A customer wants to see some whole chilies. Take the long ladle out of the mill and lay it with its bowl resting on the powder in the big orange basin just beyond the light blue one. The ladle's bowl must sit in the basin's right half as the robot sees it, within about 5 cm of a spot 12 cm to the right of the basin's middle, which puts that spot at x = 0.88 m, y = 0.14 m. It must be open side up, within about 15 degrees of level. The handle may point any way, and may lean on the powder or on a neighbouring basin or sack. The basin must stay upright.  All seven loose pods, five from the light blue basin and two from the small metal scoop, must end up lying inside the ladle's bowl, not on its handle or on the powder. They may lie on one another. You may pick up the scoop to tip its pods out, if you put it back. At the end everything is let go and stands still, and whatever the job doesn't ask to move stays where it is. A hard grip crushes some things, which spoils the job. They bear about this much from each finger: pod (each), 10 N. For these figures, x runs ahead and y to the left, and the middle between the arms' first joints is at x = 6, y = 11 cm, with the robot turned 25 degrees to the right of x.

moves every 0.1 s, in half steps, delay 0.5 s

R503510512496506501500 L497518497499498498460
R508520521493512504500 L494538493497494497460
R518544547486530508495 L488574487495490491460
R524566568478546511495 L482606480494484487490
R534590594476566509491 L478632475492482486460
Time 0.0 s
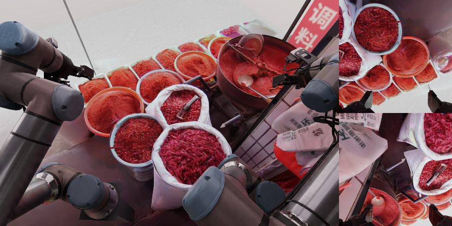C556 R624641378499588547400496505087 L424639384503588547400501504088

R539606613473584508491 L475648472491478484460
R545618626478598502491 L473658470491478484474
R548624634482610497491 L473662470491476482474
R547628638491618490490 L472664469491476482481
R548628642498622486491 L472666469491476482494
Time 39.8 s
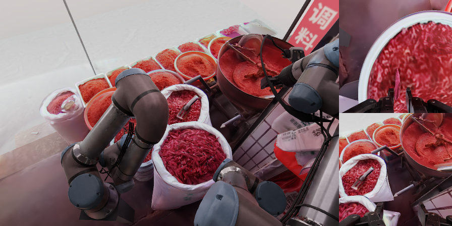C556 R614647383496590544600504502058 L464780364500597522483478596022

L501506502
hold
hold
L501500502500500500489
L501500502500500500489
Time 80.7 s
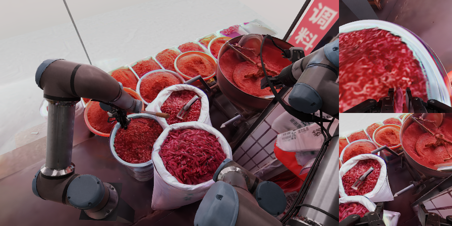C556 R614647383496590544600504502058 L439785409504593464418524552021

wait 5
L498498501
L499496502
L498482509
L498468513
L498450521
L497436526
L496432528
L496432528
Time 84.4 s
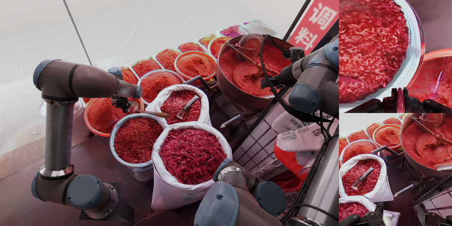C556 R614647383496590544600504502058 L438778443505598481402509520012

L503668539507482504500
L503642518503492503500
L502616508
L502578501
L502548501
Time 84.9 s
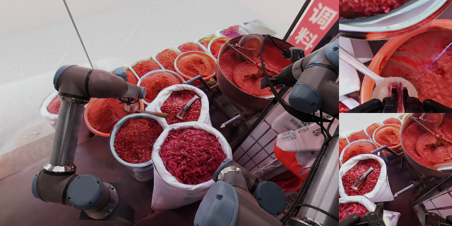C556 R614647383496590544600504502058 L438798467501600498401500485012

L502526499
L502512499
L502506499
L502502499
L502502499
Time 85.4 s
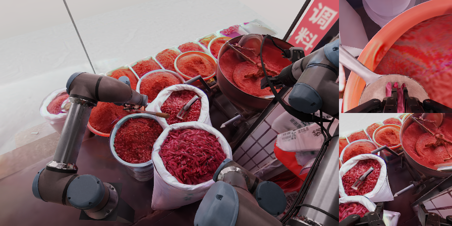C556 R614647383496590544600504502058 L438816470499600499402499482012

hold
hold
L502500499500500500510
L500500500500500500510
L500500500500500500510
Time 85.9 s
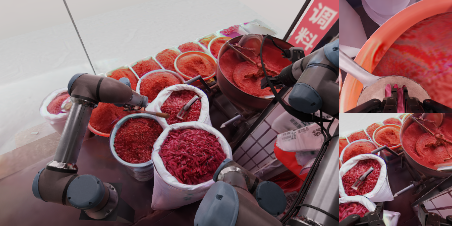C556 R614647383496590544600504502058 L438818470499600499402499482011

L500500500500500500510
hold
hold
hold
hold
hold
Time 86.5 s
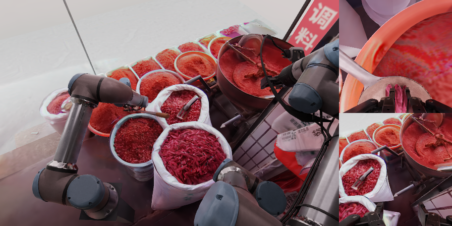C556 R614647383496590544600504502058 L438818470499600499402499482022

hold
hold
hold
L500482500
L500464500
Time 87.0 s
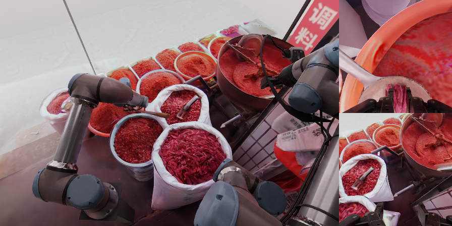C556 R614647383496590544600504502058 L438818470499600499402499482022

L500424500
L501386502
L507348490498492501500
L513318480497486503500
L538320443493464510500
L559330410488442516500
L584360373484420523500
L601386347479404527500
L611406332478394531500
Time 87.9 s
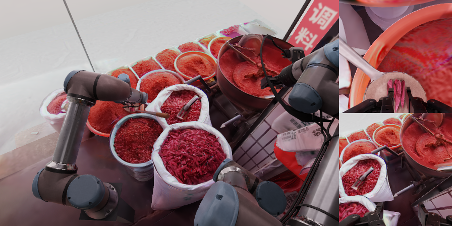C556 R614647383496590544600504502058 L439803469499600499402499480022

L615418325476388532500
L610428335476394532500
L601436346477402530500
L582448376482422524500
L563460402487438518500
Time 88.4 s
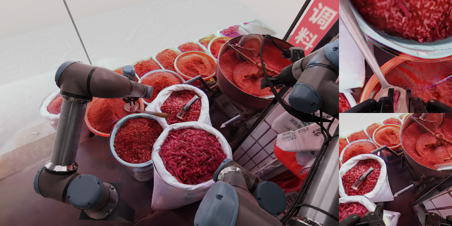C556 R614647383496590544600504502058 L448783456492599491413489452021

L542472436491460513500
L526482459494476508500
L514488477497488505500
L507494488499494502500
L502496493
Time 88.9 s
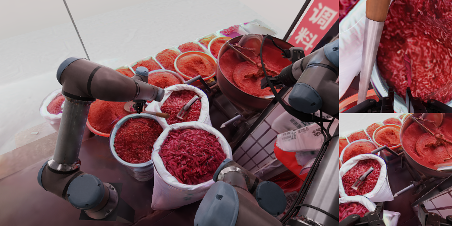C556 R614647383496590544600504502058 L465772431486595472455469416021

L501496498
hold
hold
hold
hold
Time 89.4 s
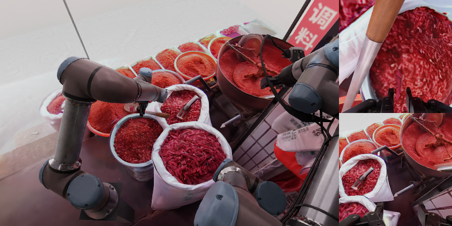C556 R614647383496590544600504502058 L468770426486594469465466413021

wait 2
L500516494501500498500
L499530490503500497500
L498556480505502496500
L498578471507502496500
L495582470505502496500
L496578472
L496560478
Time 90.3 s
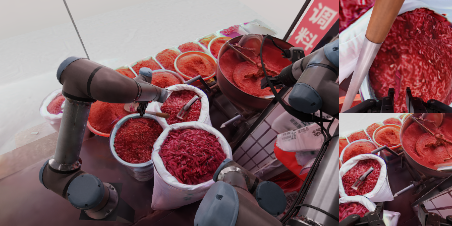C556 R614647383496590544600504502058 L469770426487594469465466413021

L496546485
L497530490
L498522492
L498516494
L498514494
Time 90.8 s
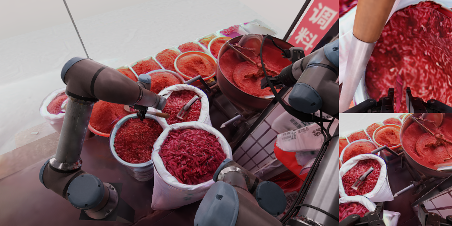C556 R614647383496590544600504502058 L468780422488595472464470412021

L499510496
L499508496
L499506498
L499506498
L499504498
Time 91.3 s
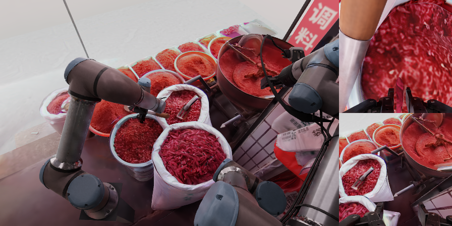C556 R614647383496590544600504502058 L468784421488595472464470412021

hold
hold
hold
hold
L500500500500500500490
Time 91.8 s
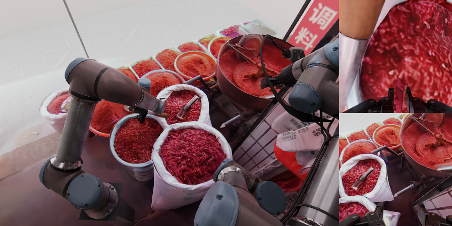C556 R614647383496590544600504502058 L468785421488595472464470412021

L500500500500500500490
L500500500500500500490
hold
hold
hold
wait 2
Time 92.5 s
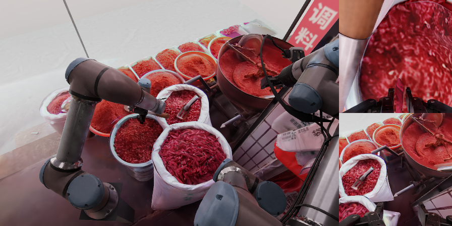C556 R614647383496590544600504502058 L468785421488595472464470412015

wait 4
L501498502
L501494502
L502480506
L503464510
L507446517
L509432522
L509428524
L509428524
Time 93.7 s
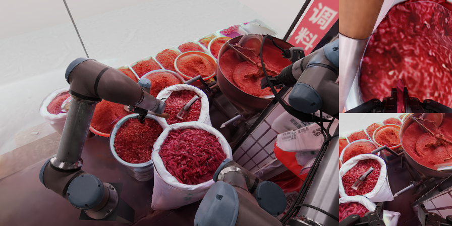C556 R614647383496590544600504502058 L468785420488595472464469412012

L508444519
L504460513
L502476508
L500486506
L499492504
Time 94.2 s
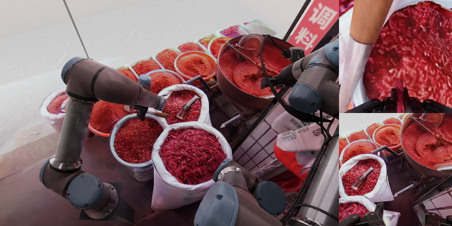C556 R614647383496590544600504502058 L469777423488595472464469412012

hold
hold
hold
L499504498
L499504498
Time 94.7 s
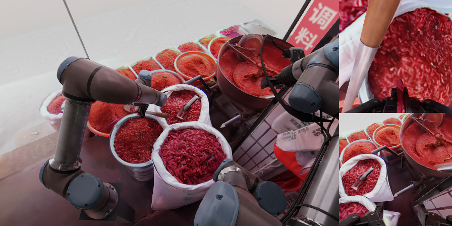C556 R614647383496590544600504502058 L469772424488595472464469412012

L499504498
L499504498
L499504498
L499504498
hold
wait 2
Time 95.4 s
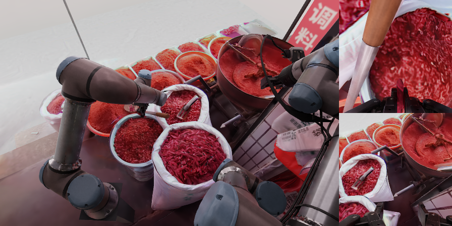C556 R614647383496590544600504502058 L469771425488595472464470412012

hold
hold
L490500517503508497500
L482502532505518496500
L461508572510538491500
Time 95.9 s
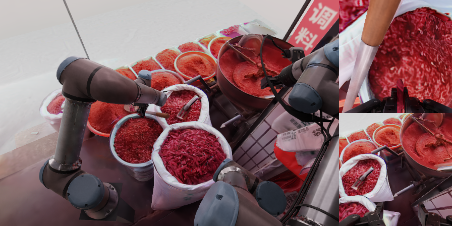C556 R614647383496590544600504502058 L469772424488595472463470412012

L441512605513554486500
L421526642515576481500
L405540667519590478500
L397560682520600475500
L392576688521606473500
L396596685522606475500
L398612680522604475500
L419638643519584480500
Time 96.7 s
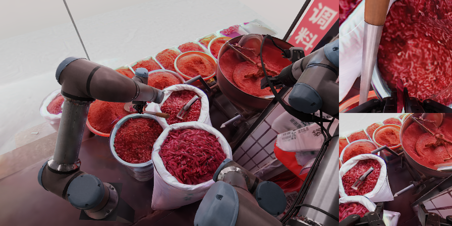C556 R614647383496590544600504502058 L461774438489597480440477423012

L438660608514564483500
L459666568509540489500
L476668538507522494500
L487640520503512497500
L495614510
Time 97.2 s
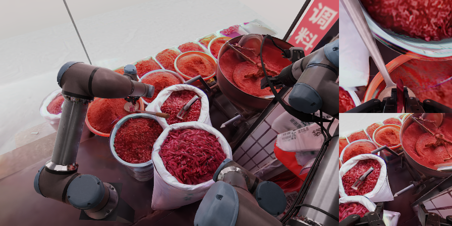C556 R614647383496590544600504502058 L446788465496600495407494465012

L497576505
L499546502
L499524502
L499512502
L499504502
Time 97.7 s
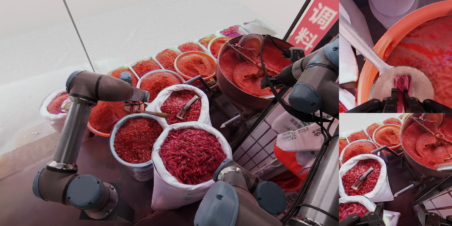C556 R614647383496590544600504502058 L442812473500600500402500481012

hold
L500496500
L500494500
L500494500
L500494500
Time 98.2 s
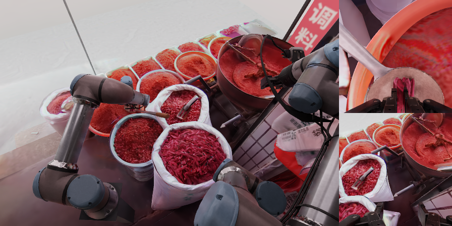C556 R614647383496590544600504502058 L441818474500600500402500482012

L500494500
L500496500
hold
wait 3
L500502500500500500512
L500502500500500500512
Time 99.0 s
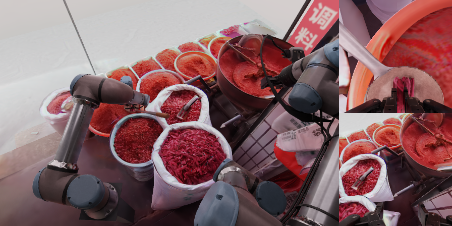C556 R614647383496590544600504502058 L441817474500600500402500482012

L500502500500500500512
L500502500500500500512
L500502500500500500505
hold
hold
hold
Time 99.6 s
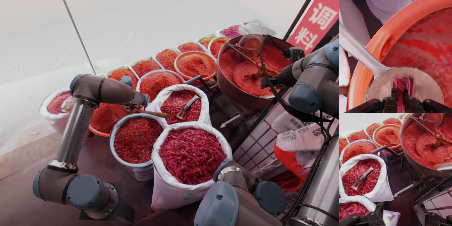C556 R614647383496590544600504502058 L441817474500600500402500482019

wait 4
L500482500
L500464500
L500424500
L500388500
L508350498
L513320496498504501500
L539304491496512501528
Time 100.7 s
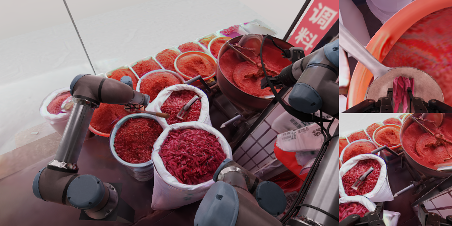C556 R614647383496590544600504502058 L441817474500600500402500482024

L563298486494518502528
L594306479492528502528
L617314472490536503528
L635324469488542503517
L646330466488544503500
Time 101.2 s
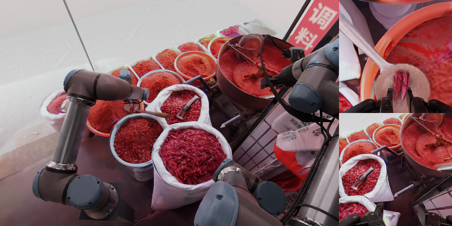C556 R614647383496590544600504502058 L442797474500600500402500482024

L658342464488546503500
L668352463488548503500
L684378461487548504500
L696400457487548504500
L706422456487548506500
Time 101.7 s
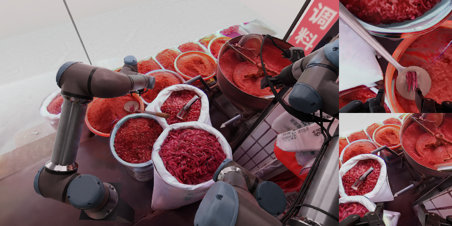C556 R614647383496590544600504502058 L458770470498600495400498499052

L712438455489548505500
L716448454488548503500
L717460451487548504500
L717466451487548504500
L719468451487548504500
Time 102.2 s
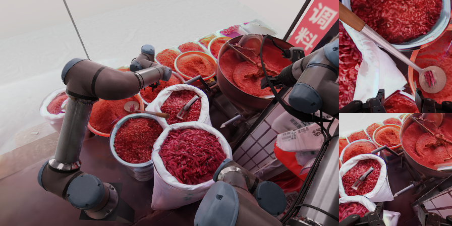C556 R614647383496590544600504502058 L484751465494599489403497523052

L715492452487548504500
L713514450487548504500
L689542455487544504500
L667562459488540503500
L630562468490532503500
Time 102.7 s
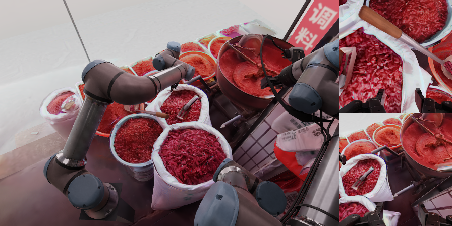C556 R614647383496590544600504502058 L517744459489598485412497547052

L599556475492526502500
L564540483496516501500
L538526489498510501500
L521514492498506501500
L511506495
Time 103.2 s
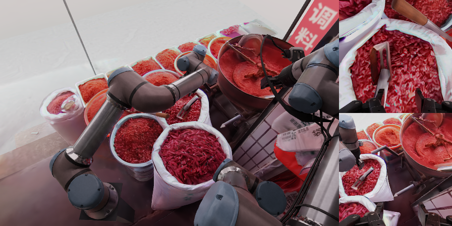C556 R614647383496590544600504502058 L546748453483597482424499566052

L505502496
L503502497
hold
hold
hold
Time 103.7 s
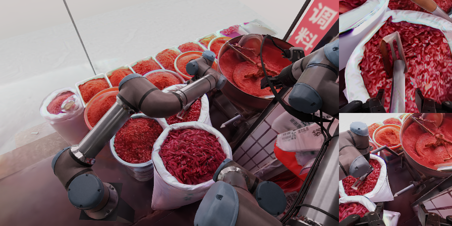C556 R614647383496590544600504502058 L553753451482597482429500571052

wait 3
L495516497505502496500
L490534495508506493500
L485560490510508491500
L482578489510508491500
L482582489507506494500
L484578488505504496500
